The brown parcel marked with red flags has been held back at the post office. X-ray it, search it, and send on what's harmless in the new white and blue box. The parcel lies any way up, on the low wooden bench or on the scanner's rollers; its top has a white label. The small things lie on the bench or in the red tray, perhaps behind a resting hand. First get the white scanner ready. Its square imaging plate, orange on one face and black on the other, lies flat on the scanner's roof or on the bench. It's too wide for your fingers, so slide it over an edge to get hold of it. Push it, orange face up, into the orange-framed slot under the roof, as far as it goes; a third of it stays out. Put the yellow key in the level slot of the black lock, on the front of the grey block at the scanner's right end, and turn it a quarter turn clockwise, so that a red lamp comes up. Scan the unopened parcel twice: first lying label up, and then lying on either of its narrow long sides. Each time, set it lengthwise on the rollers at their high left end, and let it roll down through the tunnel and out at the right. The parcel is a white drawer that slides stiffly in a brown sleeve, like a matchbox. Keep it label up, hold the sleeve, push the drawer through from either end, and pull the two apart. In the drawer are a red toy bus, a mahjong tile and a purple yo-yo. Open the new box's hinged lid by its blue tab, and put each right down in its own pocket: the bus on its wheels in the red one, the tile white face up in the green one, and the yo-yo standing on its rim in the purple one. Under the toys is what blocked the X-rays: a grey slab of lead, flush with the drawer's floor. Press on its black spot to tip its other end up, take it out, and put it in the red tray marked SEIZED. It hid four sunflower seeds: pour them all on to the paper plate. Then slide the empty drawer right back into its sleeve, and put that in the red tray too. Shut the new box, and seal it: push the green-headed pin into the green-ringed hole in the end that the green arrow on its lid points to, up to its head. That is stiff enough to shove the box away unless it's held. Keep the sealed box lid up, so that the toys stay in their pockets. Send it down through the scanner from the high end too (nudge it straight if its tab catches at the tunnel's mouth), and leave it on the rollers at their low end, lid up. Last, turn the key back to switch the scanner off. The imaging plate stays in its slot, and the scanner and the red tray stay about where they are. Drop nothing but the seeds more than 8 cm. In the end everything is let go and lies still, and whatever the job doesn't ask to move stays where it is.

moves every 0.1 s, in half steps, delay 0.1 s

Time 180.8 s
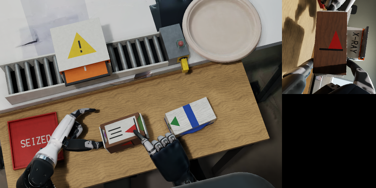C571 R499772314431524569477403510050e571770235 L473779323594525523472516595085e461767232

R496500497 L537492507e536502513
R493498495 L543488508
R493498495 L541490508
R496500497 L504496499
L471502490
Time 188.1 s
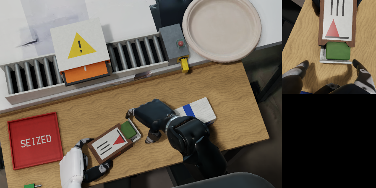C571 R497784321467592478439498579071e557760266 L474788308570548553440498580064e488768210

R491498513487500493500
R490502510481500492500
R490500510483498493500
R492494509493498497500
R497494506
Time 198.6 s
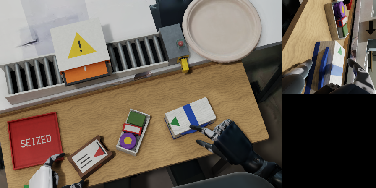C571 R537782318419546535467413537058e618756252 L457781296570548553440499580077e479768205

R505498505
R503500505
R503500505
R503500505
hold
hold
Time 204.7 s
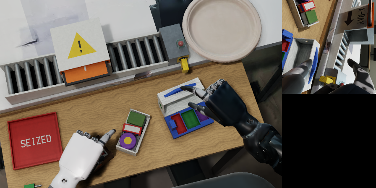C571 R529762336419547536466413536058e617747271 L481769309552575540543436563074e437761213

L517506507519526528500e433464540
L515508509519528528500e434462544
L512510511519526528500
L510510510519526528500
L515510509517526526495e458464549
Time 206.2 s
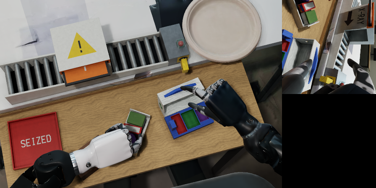C571 R529762336419547536466413536058e617747271 L492779318526579555597478487069e418741247

L519510520513520519500e500456563
L513506519513518517500
L507502516508510510500
L508504510505508507500
L509506508507510507500e501468537
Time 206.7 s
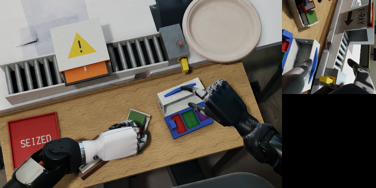C571 R529762336419547536466413536058e617747271 L494781322523577559596491474069e419734257

L508508510506510509500e502462541
L506506513508512512500
L503502515506508509500
L505500505503504505500
L504500499
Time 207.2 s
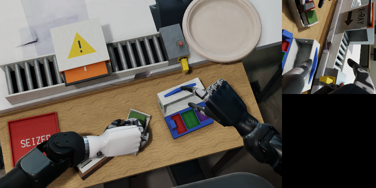C571 R529762336419547536466413536058e617747271 L496782324522576561595499468069e420730263

L503504496
hold
Le499492506
Le499492506
hold
L500496502
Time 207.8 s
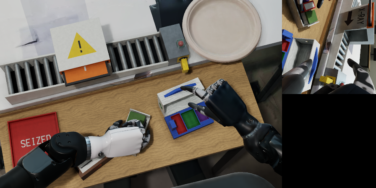C571 R529762336419547536466413536058e617747271 L496783323522576561594500466069e421729264

L498498502
hold
hold
hold
hold
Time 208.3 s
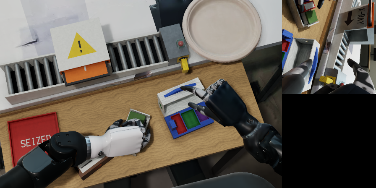C571 R529762336419547536466413536058e617747271 L497783324522576561594499467069e421729264

L501510515
L505520527
L510526531
L516526523
L512516512
L506508503
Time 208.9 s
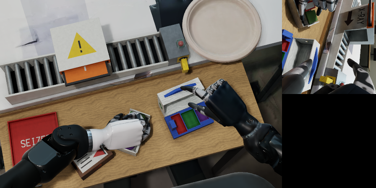C571 R529762336419547536466413536058e617747271 L497787329521576561595499468069e425731267

L505502497502504498460
L502500498502504500460e501494506
L502502498500502500460e501492506
L502502498500502502463
L502502498500500500463
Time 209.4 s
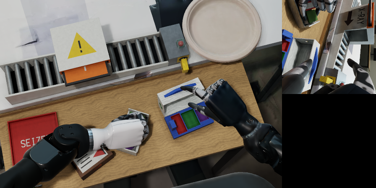C571 R529762336419547536466413536058e617747271 L497788330523576561594499466043e426731268

L502502498500500500463
L500484500
L500466500
L500456500
L497456504
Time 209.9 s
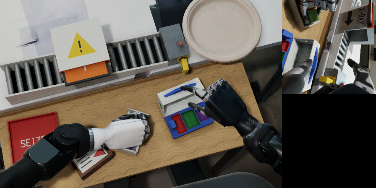C571 R529762336419547536466413536058e617747271 L498784329522576561594499466043e425729269

L497470504
L497486504e495482507
L496496501e497488506
L496498501
L497498504
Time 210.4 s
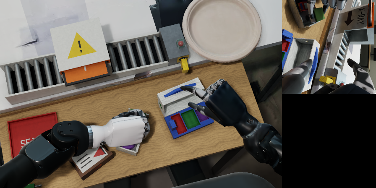C571 R529762336419547536466413536058e617747271 L498780329523576561594499466043e423726270

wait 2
R504502489511502496500 L523486488492496490490
R508504477522500490500 L547474477483494482490
R510508471522500490500 L557472470483496480490
R516510469525500486500 L558470473482494478490
R516512460532498484500 L563470469477492473490e513506509
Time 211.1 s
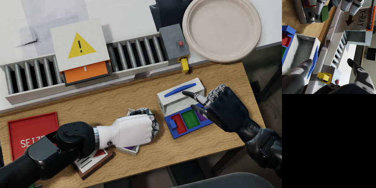C571 R531762332423546544459411521058e619747268 L506774326529579554595484473043e424726270

R519514457534498482500 L558472473475492469490e515506509
R519516457534498482500 L550478475475494471490
R519514457534498484500 L540480483475494471490
R519514457532498484500 L535480486475492471490
R519514457532498482500 L529486487473492470490
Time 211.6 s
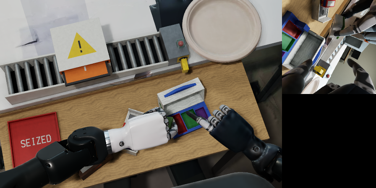C571 R534764323428542555447415495058e623747263 L516769322544580541590458486043e426729270

R519512457534498482500e511512451 L527488489473492470490
R519512457534498484500e509516445 L522492490475492469490
R517516452529498485500 L518494493475490469490
R512518447531496486500 L516498493473490470490e510520490
R515512452534498484500e504514446 L516498493473490470490e512518492
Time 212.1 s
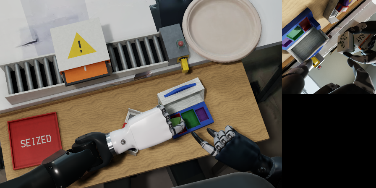C571 R538766314433534566435431469058e626749254 L521765320561574527576435505043e429736266

R517514456532498484500e501516441 L513500494475492471490
R515516456525500486500 L511500494475492469490
R504512468513498494500 L509502494473490470490
R501504486 L511502494473490470490
R499500496e483518470 L511502494474490468490
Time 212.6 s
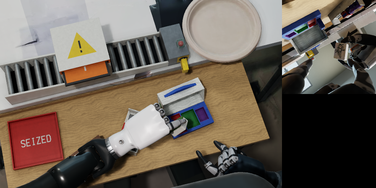C571 R541768306435526572428448454058e627750245 L523765319576562518556422528043e432741263

Re480522468 L509504494474490468490
R493504493 L510504492474490468490e518524483
R490506488 L510504492474490468490e517522485
L512508492475492471490
Re487512481 L512508492475492471490
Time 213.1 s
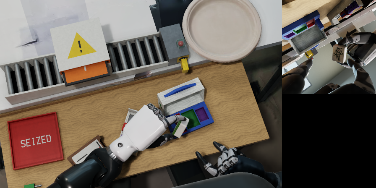C571 R541768305435525572429448454058e625753242 L525765319590541513529420552043e436748258

Re486512479 L512508490474490468490
R499502496 L509506494474490468490
R499504496 L510508492474490468490
L510506492475490469490
L512506490475490469490e525522476
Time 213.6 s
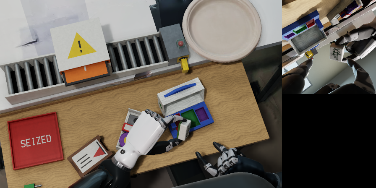C571 R541769305435525571429447453058e624754240 L527767317597521513505430571043e442755252

L512508490474488468490e525522476
L512510488473490470490
L515510485474490468490
L515510487474490468490
Re494506491 L515508487474490468490
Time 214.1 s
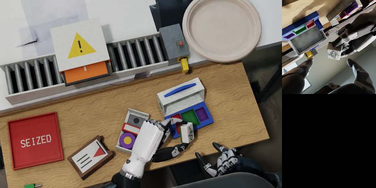C571 R541769305435525571429447453058e623754240 L529769316598499520482450585043e448760245

Re494506491 L513508486475490469490
L513510486475488469490
L510506490483492480490
L510506492487494483490
L507506493483492480490
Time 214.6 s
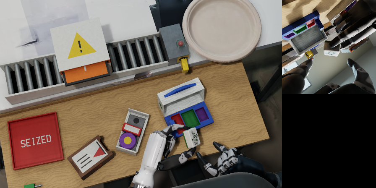C571 R541768305435525572429448453058e623755239 L532772313595485528468471590043e455764238

L512504492484492479490
L512506490483492480490
L510504492483492480490
L505502495490494488490
L502500498497496495490
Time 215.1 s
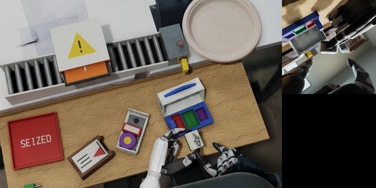C571 R541769305435525571429447453058e623755239 L534773312591476535461487591043e459766234

hold
hold
hold
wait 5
R492506511499498506500
R484510517498496512500
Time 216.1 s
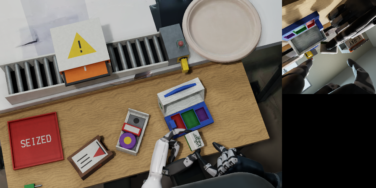C571 R541769305434525571430447453058e622755239 L534773312590475536460488591043e460767234

R482510521498498510500
R480500521501500506500
R484498519
R484498517
R489498512
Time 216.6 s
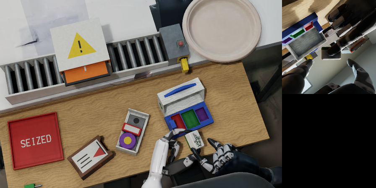C571 R538771309433523571432444453058e617758242 L534773312590475537460488591043e460767234

R490498510
R488500510
R485500513
R488498512
R493498507
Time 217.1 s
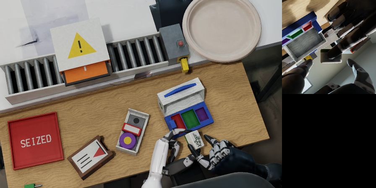C571 R536771311433522571432443453058e616759244 L534773312590475537460488591043e460767234

R495500503
R498500502500498500460
R498498502500498500460
R498498502500500500468
R500500502500500500475
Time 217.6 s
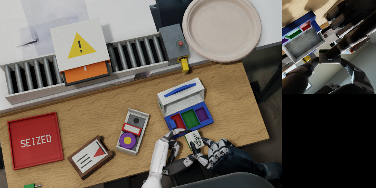C571 R536771311432522570433443453031e615759245 L534773312590475537460488591043e461767234

R500500502500500500475
R500500502500500500475
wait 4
L500500498500502500529
L500500498500502500529
L500500500500500500523
L500500500500500498506
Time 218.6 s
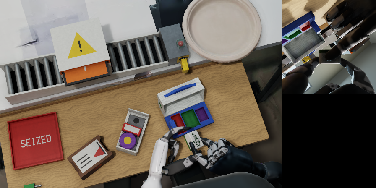C571 R535771311432522570433443453031e615759245 L534773312589475537459488591058e461767234

hold
hold
hold
L485498491
L469496484
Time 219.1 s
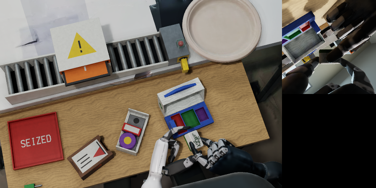C571 R535771311432522570433443453031e615759245 L533772312589473537459488591060e459766233

L459496478
L457500478
R500504508502500492490 L449486478500500510500
R501510518503502482490 L441474478500500520500
R499510524506502479490 L433462477502502523500e423478469
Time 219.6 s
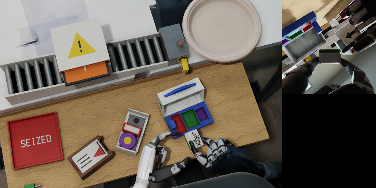C571 R535772312434524571431445454031e615759246 L524770307590477537460487591060e450765229

R499502516505500487490 L450470484503502515500e448484474
R499504516505498485490 L446478483503500517500
R501508518506500479490 L441484476501500525500
R501508525507500477490 L430478470503502529500
R501508527507500477490 L426486471502502531500
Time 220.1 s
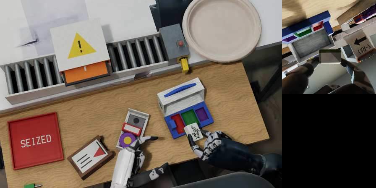C571 R535775317439532573422458453031e617757250 L511763302593493536464480591060e435760223

R501508529507500475490 L424494471502502531500
R499506526508500479490 L434498475503500529500
R499504526508500479490 L433506477503500529500
R499508528507502475490 L430512474502502531500
R499506524506502479490 L435516477501502529500
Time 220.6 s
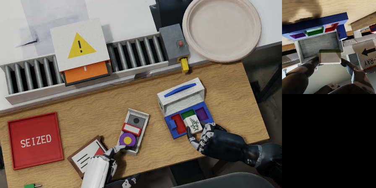C571 R536779324449541575414478453031e618754257 L493763296592517535472469591060e417748218

R499504526506500479490 L434518481501502529500e459458470
R499508526507500475490 L432522485502502531500e461456470
R499504526508500479490 L435520487503500529500
R500502522507500483490 L432518493501500529500
R501506518505500485490e506480532 L431516497501500529500
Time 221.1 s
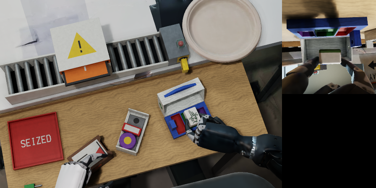C571 R536781330457546578411495454031e618752262 L478767292587537534481463591060e408738213

R499506516505500487490e506480532 L431516501503500529500
R501496516506500491490 L457510502502502519500
R502498511 L464502507502502513500
R502506502 L466498510502502513500e491484494
R500510498 L463498511501500515500e491484492
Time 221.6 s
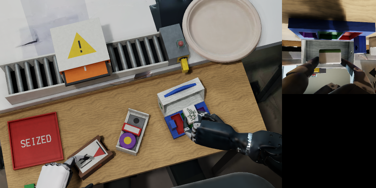C571 R535783332460547579411502454031e618749266 L467769293580550533488460591060e403730211

R498510498 L470498508502500511500
R499508496e503494507 L475502503500500508500
R497506493e503494507 L479502504500500508500
R500504500 L483500505500502508500
R503502507 L483500505500502508500
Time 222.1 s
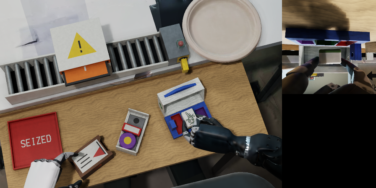C571 R535786330459548578412502453031e618749267 L462769294576555533490459591060e401727211

R502504502 L481498504502500509500
L485498505503500507500
L491500504
L493500503
hold
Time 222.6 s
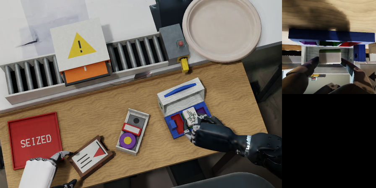C571 R535786331460548578411502454031e618749267 L459769294575558534491459591060e400726211

hold
hold
hold
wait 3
R500506498
R500512498500502502490
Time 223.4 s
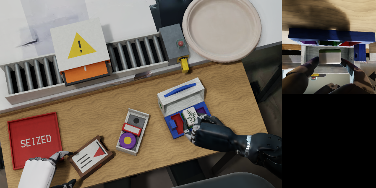C571 R535786331460547579412503453031e618749267 L459769294574558534492458590060e400726211

R500510498
R497512495
R497514495
R498514498
R498514498
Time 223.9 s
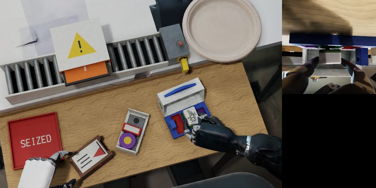C571 R536788331461546579411503454031e617750266 L459769294574558534492458590060e400726211

R498516498
R496514497
R499512496
R501510496
R501510496
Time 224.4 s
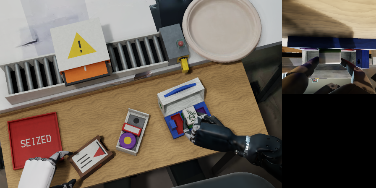C571 R535789332460545580411502455031e616751266 L459769294574558534492458590060e400726211

R501510494
R501510494
R501510496
R501508496
R500500500500500500490
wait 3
R501500494
R500498490
R500498490
R501498496
hold
R501492504
R501490504
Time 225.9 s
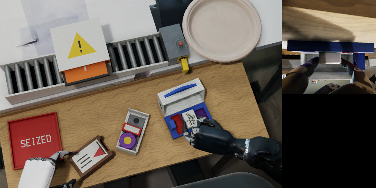C571 R535790330460546579411502454031e616751265 L459769294574558534492458590061e400726211

R499490504
R499492504
R499494504
R499494504
R499494504
R500496502
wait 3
R502502502500500502490
R502508500499500506490
R500512498497500506490
R498514498497500506490
R497510495
R497506495
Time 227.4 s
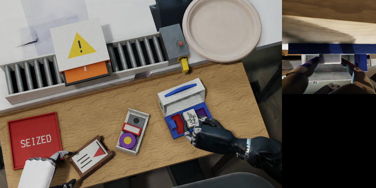C571 R536791331459545579411499454031e616752265 L459769294574558534492458590061e400726211

R495502495
R497502495
R497502495
R496502497
hold
hold
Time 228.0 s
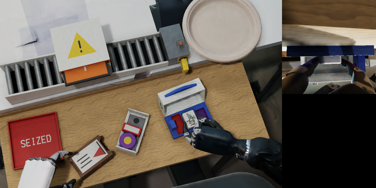C571 R535791330458545579411498454031e615752264 L459769294574558534492458590061e400726211

hold
R498502498500500500520
R498500498500500500520
R500500500500500500515
R502500500500500500505
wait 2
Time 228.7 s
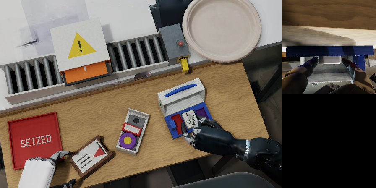C571 R535791330458545579411498454039e616752264 L459769294574558534492458590061e400726211

hold
R502470492496500499500
R503440482494502499500
R494440487482508499506
R487462493470512496506
R472474497468512496507
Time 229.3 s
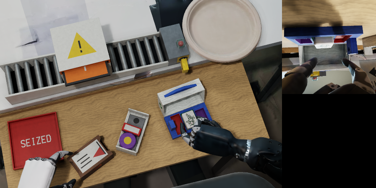C571 R534784326463558573409492460042e618750266 L459769294574558534492458590061e400726211

R463468503470512498506e488478553
R458470504468512498507e482474564
R459468510472510497505
R464468516472512497507
R458472506470510498506e464480558
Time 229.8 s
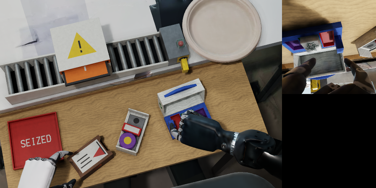C571 R528781326473577557404485475048e615747274 L459769294574558534492458590061e400726211

R453476503469510500507e464474562
R457474512472512499505
R457474514470512498506
R456480508468512498506e455474554
R454482507470512498507e454468556
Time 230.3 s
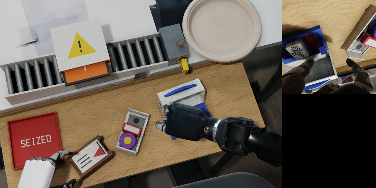C571 R519778325479592532402481492055e606744285 L459769294574558534492458590061e400726211

R459482512472512497505
R459484512470512498506
R456490506468512498505
R454492505468512498505e448476537
R453492503467512500500e448474535
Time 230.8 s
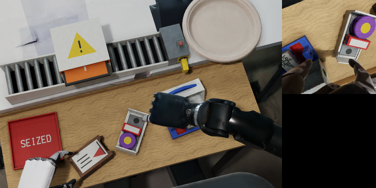C571 R510778325483599501402484511061e595739294 L459769294574558534492458590061e400726211

R458494508468512498500
R458496506468512496500
R459502502470512496500
R461498503474510499500
R469500500478508500500
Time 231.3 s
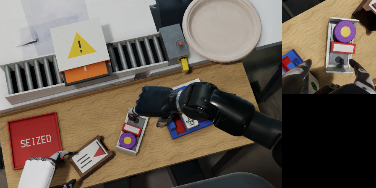C571 R502779325485596475404492526062e584736299 L459769294574558534492458590061e400726211

R480498500488504500500
R482498499490502498500
R484498499488502500500
R482500501486504499500
R482500501486504499500
